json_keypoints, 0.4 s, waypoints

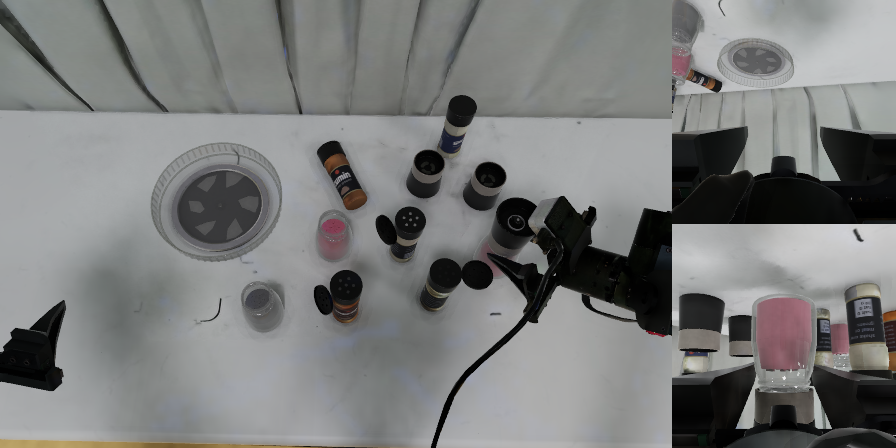R 429 -212 91, 50 72 -47, -82 58 1, 49. L 283 307 244, 81 -12 -58, 15 99 0, 68. Camera 149 1 719, 44 2 -90, 3 -100 -1
{"right": {"points": [368.5, -298.7, 148.3, 456.8, -231.9, 90.8, 400.7, -192.2, 91.8]}, "left": {"points": [186.7, 321.7, 313.9, 289.8, 350.9, 244.2, 277.0, 263.8, 244.3]}}

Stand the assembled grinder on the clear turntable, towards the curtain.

{"right": {"points": [369.5, -298.5, 155.7, 451.7, -224.7, 102.0, 407.9, -194.8, 102.2]}, "left": {"points": [186.7, 321.6, 313.9, 289.9, 351.6, 244.3, 276.9, 263.0, 244.3]}}
